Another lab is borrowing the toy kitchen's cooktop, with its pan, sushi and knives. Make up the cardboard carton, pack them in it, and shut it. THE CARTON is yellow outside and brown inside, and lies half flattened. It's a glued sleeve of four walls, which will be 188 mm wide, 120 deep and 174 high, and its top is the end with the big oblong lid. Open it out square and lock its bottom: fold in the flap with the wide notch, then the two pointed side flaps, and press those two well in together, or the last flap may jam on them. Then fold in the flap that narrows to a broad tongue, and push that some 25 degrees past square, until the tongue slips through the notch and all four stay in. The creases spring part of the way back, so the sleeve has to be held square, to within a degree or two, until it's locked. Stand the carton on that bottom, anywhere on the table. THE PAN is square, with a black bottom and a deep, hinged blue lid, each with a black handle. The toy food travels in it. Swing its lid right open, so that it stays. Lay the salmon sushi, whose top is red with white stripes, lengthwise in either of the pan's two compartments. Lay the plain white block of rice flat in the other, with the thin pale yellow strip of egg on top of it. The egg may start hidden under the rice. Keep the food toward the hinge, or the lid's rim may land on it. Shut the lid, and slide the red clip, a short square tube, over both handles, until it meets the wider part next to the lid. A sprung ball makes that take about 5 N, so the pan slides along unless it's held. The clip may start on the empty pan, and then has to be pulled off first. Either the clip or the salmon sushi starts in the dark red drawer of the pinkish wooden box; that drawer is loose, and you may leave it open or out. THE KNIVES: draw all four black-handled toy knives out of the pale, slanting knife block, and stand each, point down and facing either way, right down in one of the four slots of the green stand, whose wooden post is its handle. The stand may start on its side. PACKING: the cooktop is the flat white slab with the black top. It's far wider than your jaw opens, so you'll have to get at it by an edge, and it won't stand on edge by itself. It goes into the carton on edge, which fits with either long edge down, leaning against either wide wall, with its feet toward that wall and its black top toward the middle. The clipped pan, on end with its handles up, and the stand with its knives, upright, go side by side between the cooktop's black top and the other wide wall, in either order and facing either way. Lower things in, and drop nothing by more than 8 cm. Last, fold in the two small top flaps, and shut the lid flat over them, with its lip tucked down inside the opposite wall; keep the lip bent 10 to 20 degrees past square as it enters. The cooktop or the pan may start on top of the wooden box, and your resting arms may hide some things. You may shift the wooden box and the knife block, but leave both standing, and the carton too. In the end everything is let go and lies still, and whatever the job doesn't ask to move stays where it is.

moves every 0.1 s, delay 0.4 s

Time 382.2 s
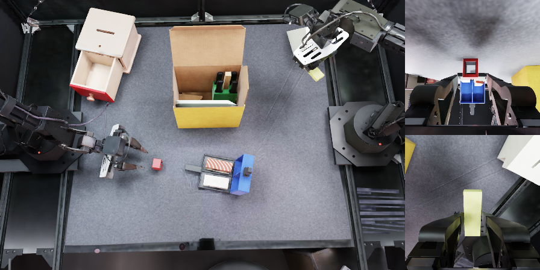C573 R571708360501600500419501442025 L456740303579560488515499599043

R478493476501495501490
R473493468501492502490
R478494477501494502490
R478495478501495502490
R474495475501495502490
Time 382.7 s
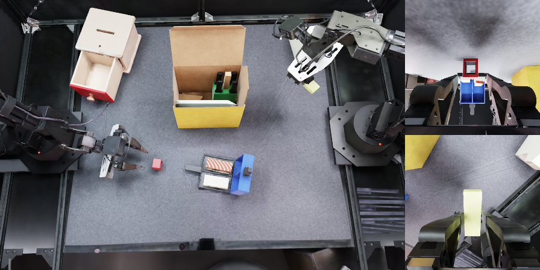C573 R564703348501600501425501434025 L456740303579560488515499599043

R470496469501492502490
R476496477501494502490
R475496478501495502490
R471495476501495502490
R466495469501493502490
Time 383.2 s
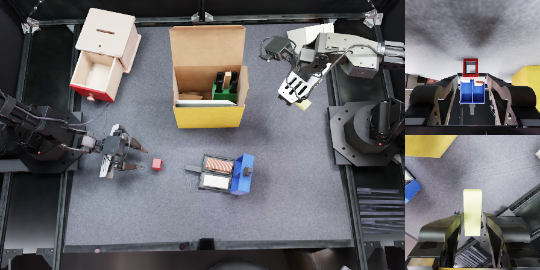C573 R556702335501600500432501427025 L456740303579560488515499599043

R474496477501494502490
R473496479501495503490
R468495477501495503490
R463495471501493503490
R472495477500495503490
